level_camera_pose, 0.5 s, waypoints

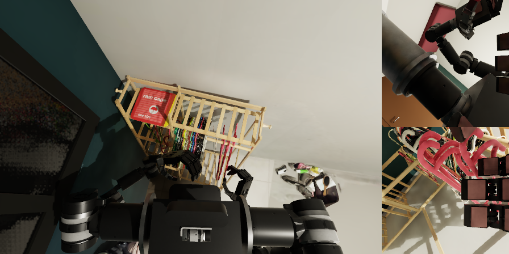R 208 1216 166, -59 -65 47, 41 27 87, 28, tips -25 91 162, -26 141 168, -41 136 121, -38 155 96. L -66 1072 127, 12 -61 -78, -99 -14 -4, 82, tips -25 -97 159, -5 -181 188, -11 -205 163, -11 -221 133. Camera 1368, -1 93 38, 100 1 0
R552804292441435547541527587028t500500500i500500500m500500500r500500500 L484768282512439422401486496082t500500500i500500500m500500500r500500500

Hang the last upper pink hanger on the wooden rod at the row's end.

R550809288441434547541526588027t499500500i499500500r500499500 L484768282512439422401487496081
